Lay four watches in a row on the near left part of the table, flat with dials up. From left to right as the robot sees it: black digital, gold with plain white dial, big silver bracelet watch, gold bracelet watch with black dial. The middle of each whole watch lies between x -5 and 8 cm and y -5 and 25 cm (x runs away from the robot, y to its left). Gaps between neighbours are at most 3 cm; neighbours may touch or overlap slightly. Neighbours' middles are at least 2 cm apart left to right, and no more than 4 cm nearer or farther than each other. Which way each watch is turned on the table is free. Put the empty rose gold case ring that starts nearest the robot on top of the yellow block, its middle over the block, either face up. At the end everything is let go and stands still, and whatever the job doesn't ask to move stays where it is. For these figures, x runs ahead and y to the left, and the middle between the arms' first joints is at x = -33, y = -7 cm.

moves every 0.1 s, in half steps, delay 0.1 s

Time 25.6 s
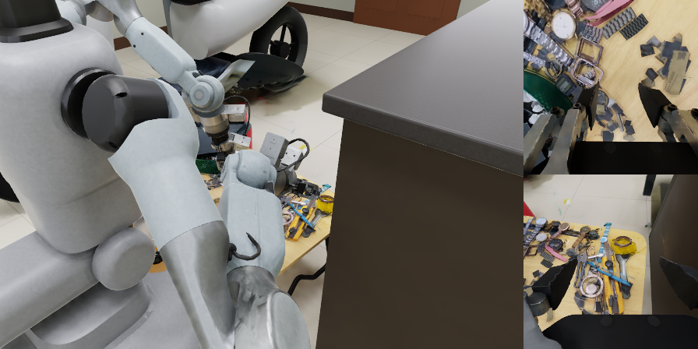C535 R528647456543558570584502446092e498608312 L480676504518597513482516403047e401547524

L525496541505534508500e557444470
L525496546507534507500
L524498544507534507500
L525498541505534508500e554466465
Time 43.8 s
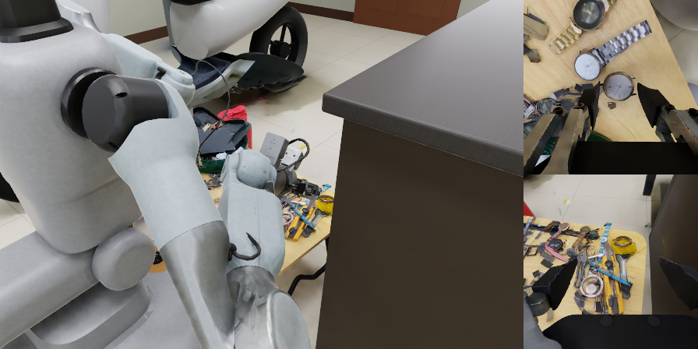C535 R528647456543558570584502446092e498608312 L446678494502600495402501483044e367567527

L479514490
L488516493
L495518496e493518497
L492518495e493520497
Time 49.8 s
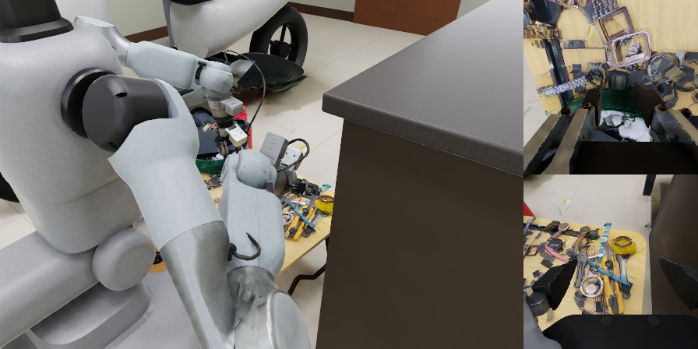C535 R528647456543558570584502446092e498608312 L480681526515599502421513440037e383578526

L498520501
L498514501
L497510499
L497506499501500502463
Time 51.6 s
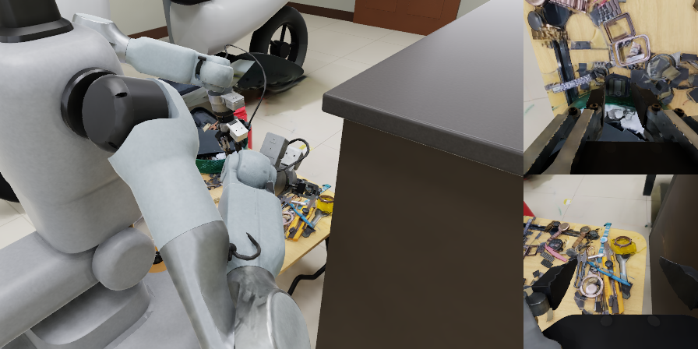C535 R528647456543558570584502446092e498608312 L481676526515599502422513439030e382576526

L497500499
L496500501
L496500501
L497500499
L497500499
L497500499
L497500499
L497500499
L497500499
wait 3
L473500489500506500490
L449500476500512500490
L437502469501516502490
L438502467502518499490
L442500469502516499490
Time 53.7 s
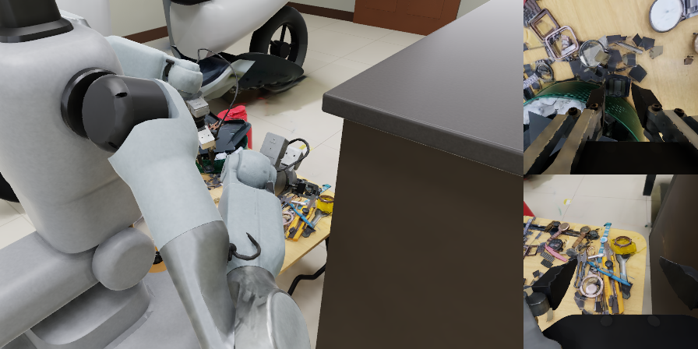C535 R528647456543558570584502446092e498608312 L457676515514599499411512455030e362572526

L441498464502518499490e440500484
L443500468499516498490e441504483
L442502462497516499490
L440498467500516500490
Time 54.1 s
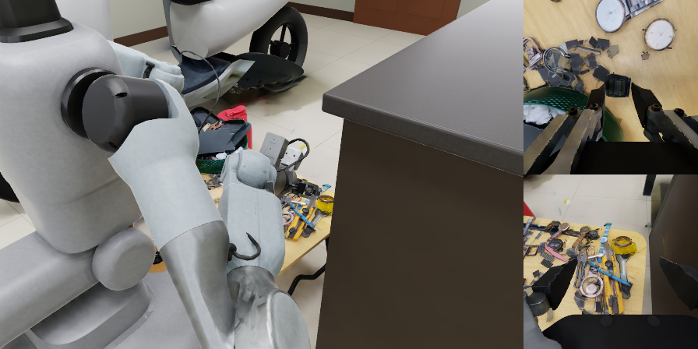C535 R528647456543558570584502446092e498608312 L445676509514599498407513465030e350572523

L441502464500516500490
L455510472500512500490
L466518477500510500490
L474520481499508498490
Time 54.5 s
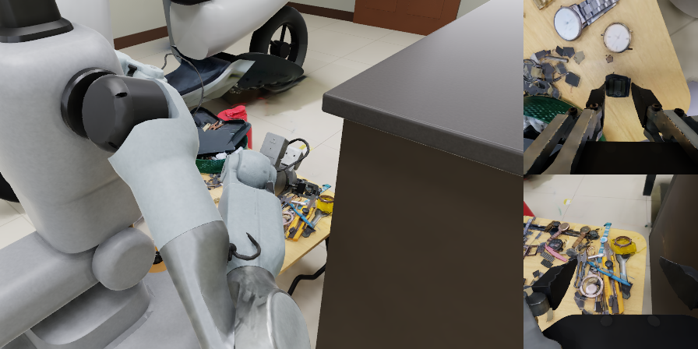C535 R528647456543558570584502446092e498608312 L435677504514599497404513474030e341570520

L482514488
L491514494
L496516498
L493518497
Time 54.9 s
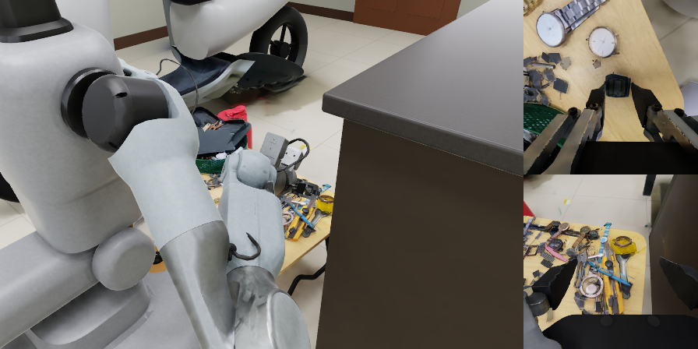C535 R528647456543558570584502446092e498608312 L432680502514599496404513477030e339570518

L494516499
L496516498e498514497
L497516499e499516498
L498510501
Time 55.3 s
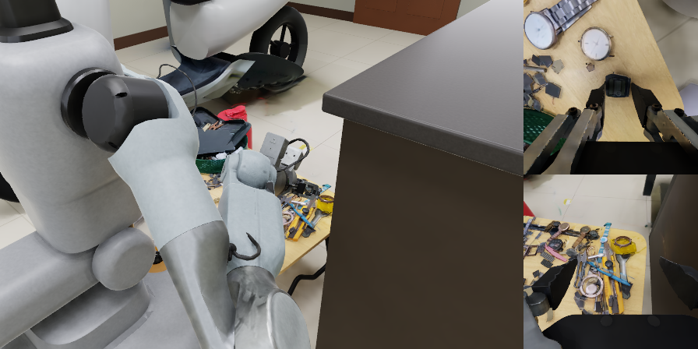C535 R528647456543558570584502446092e498608312 L431683501514599496404513477030e339571518

L499506503
L502506503
L502506503500500500514
L502504503500500500510
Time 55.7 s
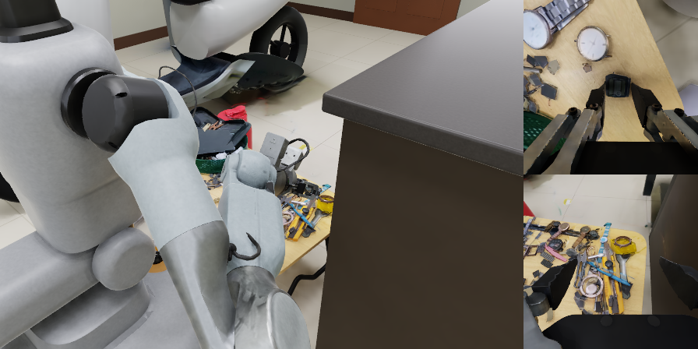C535 R528647456543558570584502446092e498608312 L430684501514599496404513477030e338572518

L503502501500502500508
hold
hold
hold
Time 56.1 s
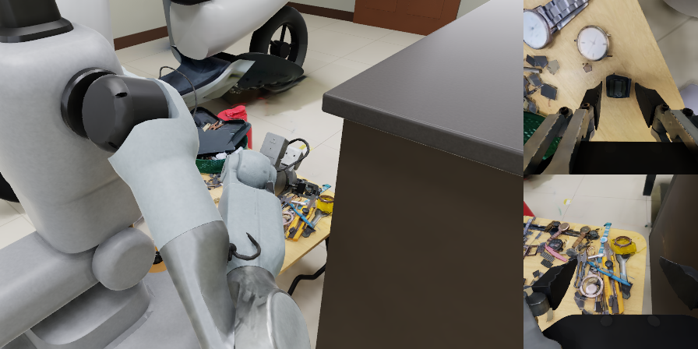C535 R528647456543558570584502446092e498608312 L431684501514599496403513477039e338572518

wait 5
L496476501
L489452502
L471434507502498499540
L451430506502500499540
L441428505499500498540
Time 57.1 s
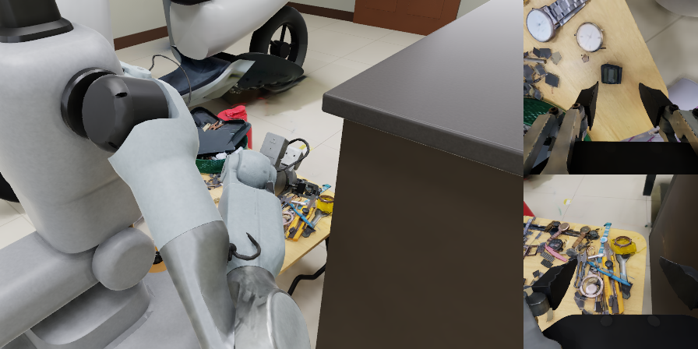C535 R528647456543558570584502446092e498608312 L425675503513599496403512477058e332568515

L441428508499500498525
L467458505502500499513
L494484499501500497505
L503496498
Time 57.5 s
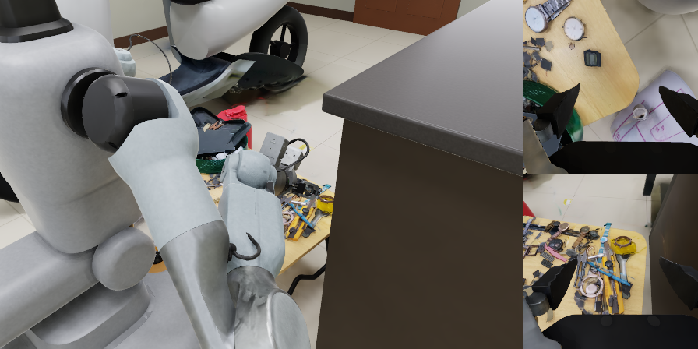C535 R528647456543558570584502446092e498608312 L416665504513599496403512477091e320562507

hold
hold
hold
hold
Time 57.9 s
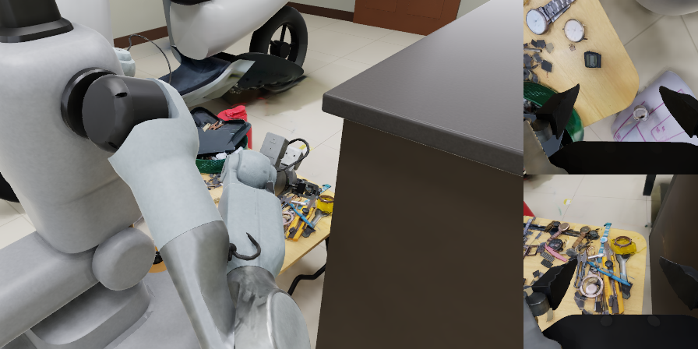C535 R528647456543558570584502446092e498608312 L416665504514599496403512477092e320562506

hold
hold
hold
hold
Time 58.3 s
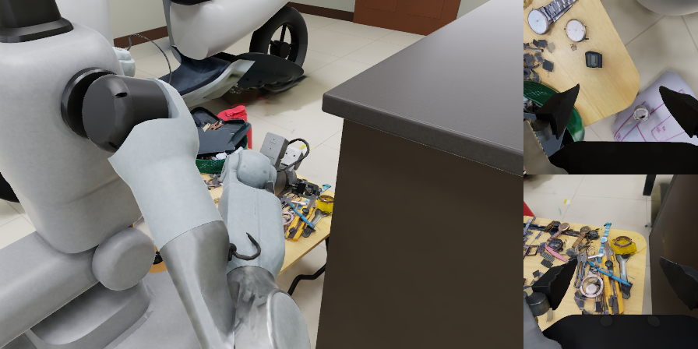C535 R528647456543558570584502446092e498608312 L416664504514599496403513477092e320562506

hold
hold
hold
hold
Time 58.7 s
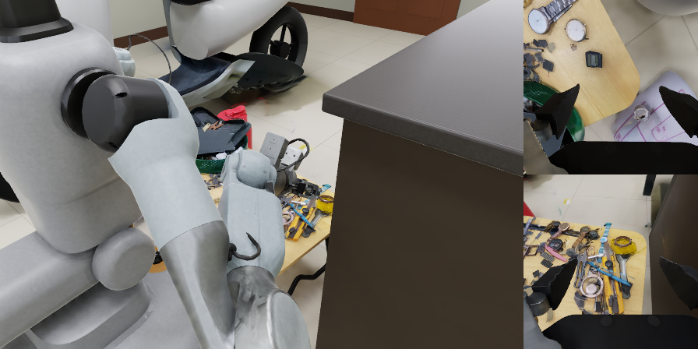C535 R528647456543558570584502446092e498608312 L416664504514599496404513477092e320562506

hold
hold
hold
hold
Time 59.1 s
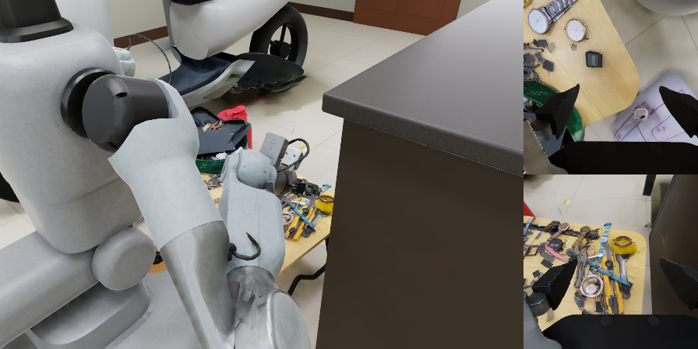C535 R528647456543558570584502446092e498608312 L416664504514599496404513477092e320562506

done
